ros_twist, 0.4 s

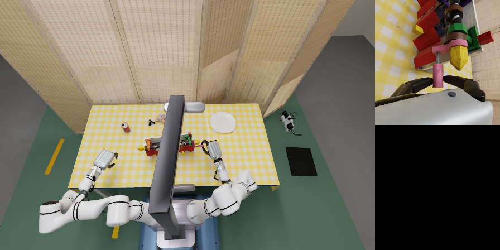R 424 -180 160, 49 68 -54, 70 6 71, 15, tips -8 80 131, -5 120 138, -14 89 85, -32 88 81, -51 93 79. L 330 372 192, 19 -32 -93, 87 -38 31, 26, tips 12 71 134, 16 120 140, 20 86 84, 37 87 77, 56 94 73. Camera -163 -44 1365, 53 -3 -85, -5 -100 1

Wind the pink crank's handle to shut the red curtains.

right_twist: {linear: {x: 0.023, y: 0.002, z: -0.004}, angular: {x: 0.00, y: 0.00, z: 0.00}}
right_gripper: {position: 0.000}
right_thumb: {thumb_x: 0.000, thumb_y: 0.000, thumb_z: 0.000}
right_index: {index_x: 0.000, index_y: 0.000, index_z: 0.000}
right_middle: {middle_x: 0.000, middle_y: 0.000, middle_z: 0.000}
right_ring: {ring_x: 0.000, ring_y: 0.000, ring_z: 0.000}
right_little: {little_x: 0.000, little_y: 0.000, little_z: 0.000}
left_twist: {linear: {x: 0.000, y: 0.000, z: 0.000}, angular: {x: 0.00, y: 0.00, z: 0.00}}
left_gripper: {position: 0.030}
left_thumb: {thumb_x: 0.000, thumb_y: 0.000, thumb_z: 0.000}
left_index: {index_x: 0.000, index_y: 0.000, index_z: 0.000}
left_middle: {middle_x: 0.000, middle_y: 0.000, middle_z: 0.000}
left_ring: {ring_x: 0.000, ring_y: 0.000, ring_z: 0.000}
left_little: {little_x: 0.000, little_y: 0.000, little_z: 0.000}
